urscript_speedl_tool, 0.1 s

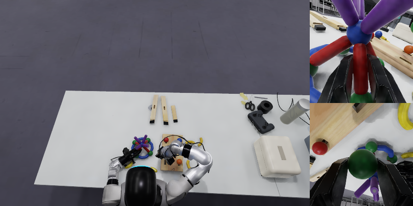R 34 1066 336, -19 94 26, -73 4 -68, 33. L -93 1132 381, 82 0 58, 54 -33 -77, 17. Camera 1184, 0 84 54, 100 0 0

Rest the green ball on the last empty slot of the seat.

speedl(in_tool([0.092, -0.017, 0.054, -0.08, 0.11, -0.16]), a=5) # right
rq_move(255) # right
speedl(in_tool([0.000, 0.000, 0.000, 0.00, 0.00, 0.00]), a=5) # left
rq_move(255) # left
